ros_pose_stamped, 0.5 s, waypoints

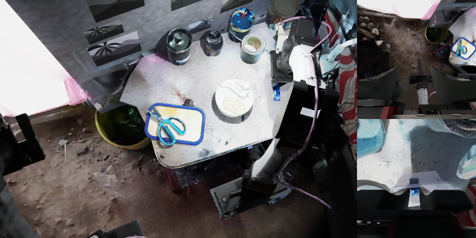R 274 -444 22, 13 -6 -99, -38 -93 1, 22. L 273 276 311, 49 0 -87, -1 -100 -1, 87. Camera 48 -14 1051, 22 -9 -97, -37 -93 0
right_pose: {position: {x: 0.2745, y: -0.4443, z: 0.0224}, orientation: {x: 0.979, y: -0.191, z: 0.070, w: 0.018}}
right_gripper: {position: 0.0221}
left_pose: {position: {x: 0.2727, y: 0.2761, z: 0.3108}, orientation: {x: -0.968, y: 0.006, z: -0.251, w: 0.003}}
left_gripper: {position: 0.0870}

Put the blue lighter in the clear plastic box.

right_pose: {position: {x: 0.2716, y: -0.4486, z: 0.0222}, orientation: {x: 0.979, y: -0.191, z: 0.072, w: 0.016}}
right_gripper: {position: 0.0000}
